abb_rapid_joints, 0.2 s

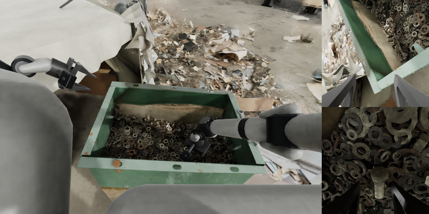R joints -39 11 -77 -47 -43 -4 -60, 446 -126 46, -11 -22 -97, 65 72 -24, 41. L joints -38 49 -14 -51 -2 -80 -74, 544 328 414, 26 -67 -69, -53 50 -69, 49. Torso joints 345. Base. Camera 63 58 779, 69 1 -72, 0 -100 -1
T_ROB_R: MoveAbsJ [-38.8,10.8,-77.4,-46.9,-43.3,-4.4,-60.0], vmax, fine, tool0;
T_ROB_R: g_MoveTo 40.7;
T_ROB_L: MoveAbsJ [-38.4,49.2,-13.7,-50.6,-1.5,-80.2,-73.6], vmax, fine, tool0;
T_ROB_L: g_MoveTo 49.4;
Set_torso [344.8];
Set_base [0.0,0.0,0.0];

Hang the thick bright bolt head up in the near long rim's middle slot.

T_ROB_R: MoveAbsJ [-37.5,9.2,-75.9,-43.7,-45.3,-5.5,-59.1], vmax, fine, tool0;
T_ROB_R: g_MoveTo 42.1;
T_ROB_L: g_MoveTo 50.5;
